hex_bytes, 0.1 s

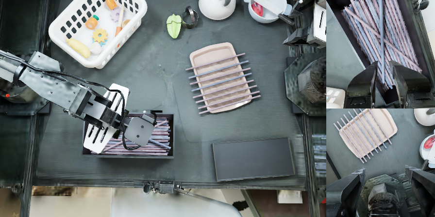R 273 560 302, -34 94 10, 28 0 96, 62. L -123 655 93, 18 98 -8, -39 0 -92, 16. Camera 838, -3 98 21, 100 3 0

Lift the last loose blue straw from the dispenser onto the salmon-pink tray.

8008008008008008000007FE7FF81B800800800BB7
